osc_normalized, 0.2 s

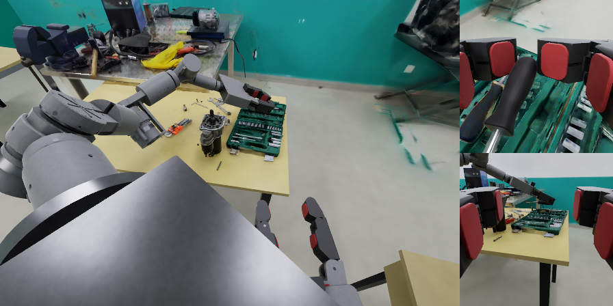R 380 113 206, 66 75 3, 75 -66 -1, 106. L 853 494 101, 77 -45 -46, -52 -85 -4, 2. Base. Head 46 48. Camera 118 44 675, 47 48 -75, 71 -70 0

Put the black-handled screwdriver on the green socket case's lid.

[0.000, 0.000, 0.000, 0.000, 0.000, 0.000, -0.99, 0.049, -0.046, -0.018, -0.002, 0.001, 0.003, 1.00, 0.000, 0.000, 0.000, 0.000, 0.000]
